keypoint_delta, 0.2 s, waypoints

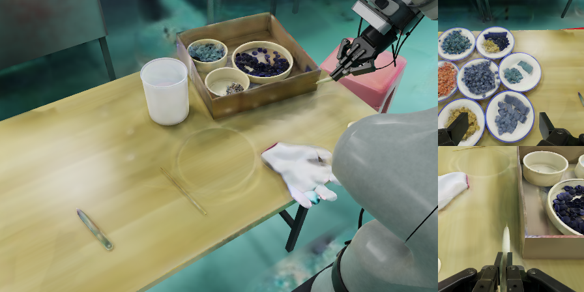R 322 634 789, -66 70 -26, -37 -1 93, 8. L -516 298 136, -25 87 42, 85 -1 53, 88. Camera 702, 0 76 65, 100 -1 0

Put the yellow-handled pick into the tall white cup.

R480448488507515523516515509
